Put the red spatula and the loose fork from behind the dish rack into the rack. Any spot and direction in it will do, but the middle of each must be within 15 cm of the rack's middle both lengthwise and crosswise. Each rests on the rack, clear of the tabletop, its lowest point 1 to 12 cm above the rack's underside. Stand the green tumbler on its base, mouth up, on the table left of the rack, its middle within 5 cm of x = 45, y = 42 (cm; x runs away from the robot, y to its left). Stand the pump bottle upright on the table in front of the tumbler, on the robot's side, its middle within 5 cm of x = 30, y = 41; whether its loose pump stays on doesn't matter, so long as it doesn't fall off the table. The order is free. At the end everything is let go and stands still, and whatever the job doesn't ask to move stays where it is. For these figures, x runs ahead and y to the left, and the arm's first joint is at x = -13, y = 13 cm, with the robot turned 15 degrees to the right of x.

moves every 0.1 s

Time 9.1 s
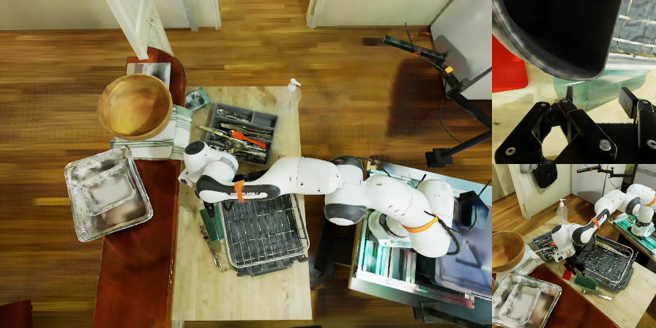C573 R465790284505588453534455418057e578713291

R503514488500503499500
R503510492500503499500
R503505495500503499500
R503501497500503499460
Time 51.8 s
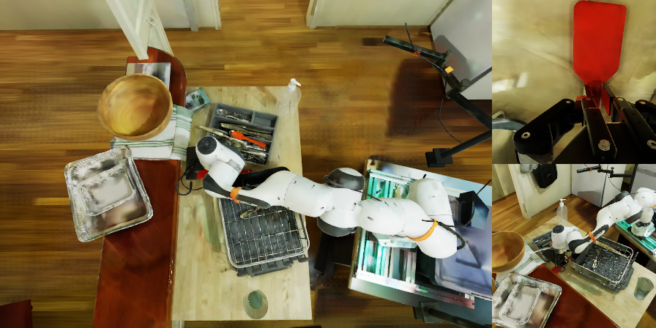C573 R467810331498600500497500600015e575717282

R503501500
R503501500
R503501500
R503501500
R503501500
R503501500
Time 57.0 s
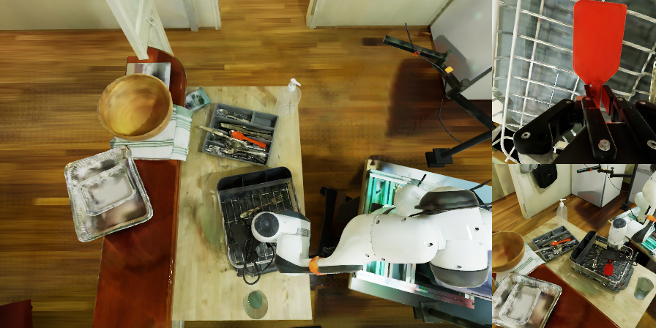C573 R519789263502600499454501589015e619662255

R477500506499505505490
R477501507500504505490
R477501507500504505490
R477501507500504505490
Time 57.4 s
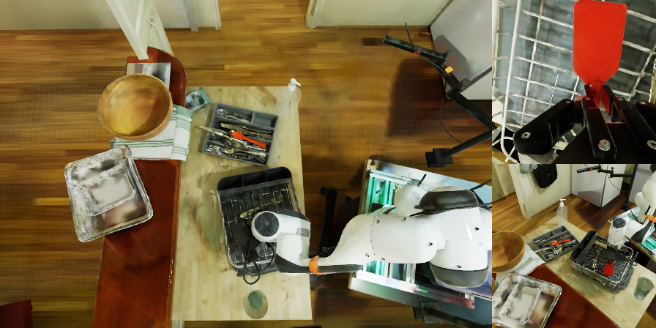C573 R518789263502600499454502589015e619662255

R477501507500504505517
R477500507500504505518
R477500506500505505517
R478498506500505504510
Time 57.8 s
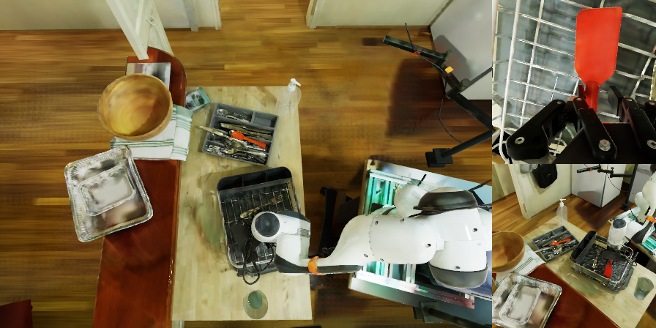C573 R517790263500600499455501589032e618662255

R481497507500504503500
R500500500500500500500
hold
hold
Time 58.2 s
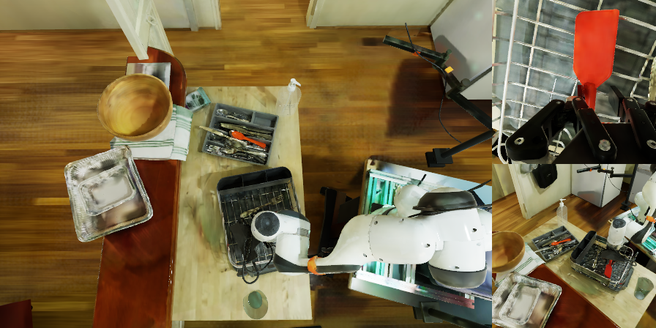C573 R517790263499600499455501589032e618663255

R502499499
R502498499
R502498499
R502498499
R502498499
R502498500
R502498499
R502498499
R501490502
R500482504
R500471506
R500460507
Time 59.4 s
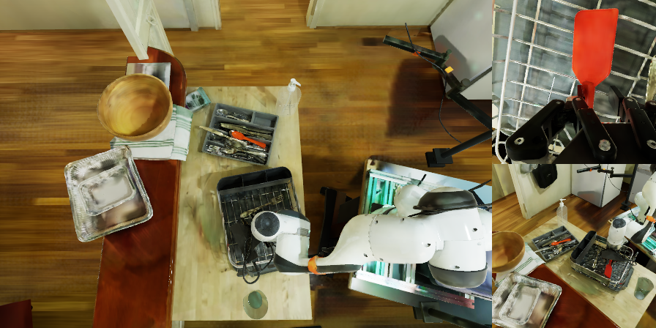C573 R517789264500600500453500588032e619662256

R501446510499502500506
R503435513498503501506
R509436524497505503521
R515441535495506505517
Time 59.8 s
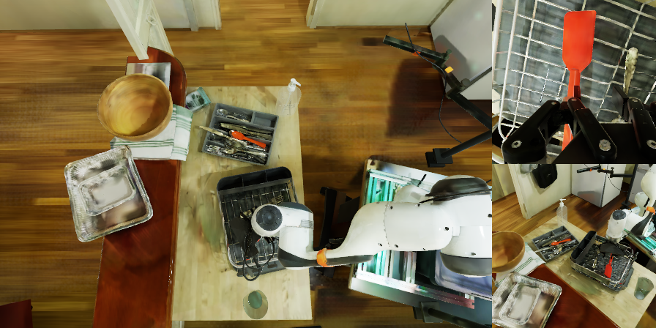C573 R516776269497600500454498589045e625658263

R525449553493507507530
R534456566492508509521
R540464575490509512521
R541469578489510515512
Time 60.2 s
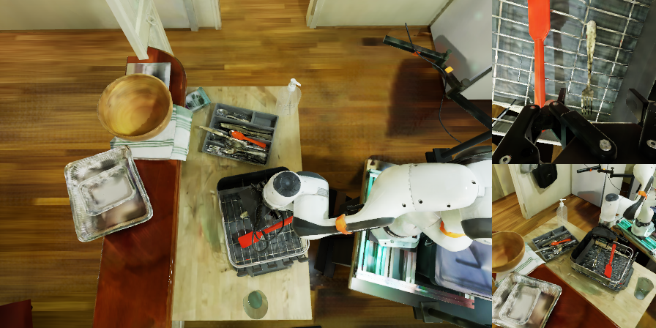C573 R522766291489599498459497591076e639654279

R541475577488510517511
R540479575489510518500e579507553
R538483574490509519505e573511541
R537487576491509519500
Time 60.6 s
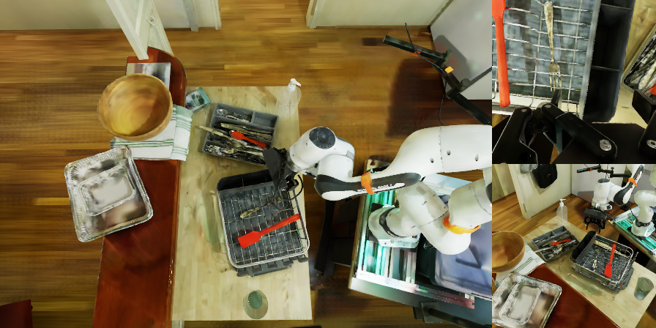C573 R533761316473596492469499595084e657655294

R535490577492509519500
R534493578493509519500
R533494578493508519500
R532495578493508519500e546522529
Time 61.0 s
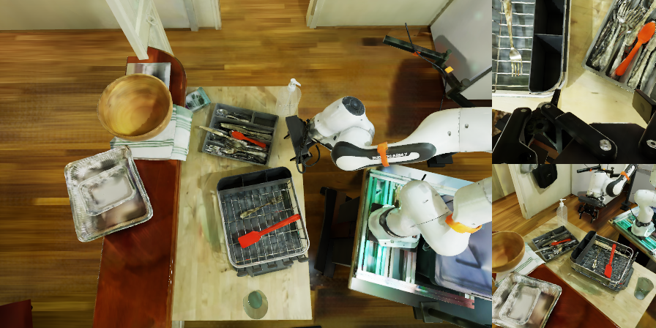C573 R544760342456589492478497598084e671659301

R531495578493508519500e543525530
R530495579493509520500
R529495581494509519500
R527494583494508520500
